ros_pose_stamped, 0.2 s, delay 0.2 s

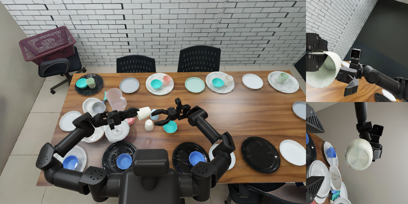R 432 -13 250, -26 96 -4, 91 24 -33, 87. L 444 82 355, 38 -92 -8, -49 -13 -86, 5. Camera -89 -24 1273, 55 0 -84, -1 -100 -1
right_pose: {position: {x: 0.4319, y: -0.0134, z: 0.2505}, orientation: {x: -0.528, y: -0.493, z: -0.321, w: 0.612}}
right_gripper: {position: 0.0871}
left_pose: {position: {x: 0.4438, y: 0.0823, z: 0.3547}, orientation: {x: 0.329, y: -0.658, z: 0.676, w: 0.045}}
left_gripper: {position: 0.0047}

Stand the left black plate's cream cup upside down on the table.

right_pose: {position: {x: 0.4564, y: -0.0263, z: 0.2986}, orientation: {x: -0.455, y: -0.295, z: -0.342, w: 0.768}}
right_gripper: {position: 0.0877}
left_pose: {position: {x: 0.4438, y: 0.0825, z: 0.3546}, orientation: {x: 0.328, y: -0.658, z: 0.676, w: 0.046}}
left_gripper: {position: 0.0000}
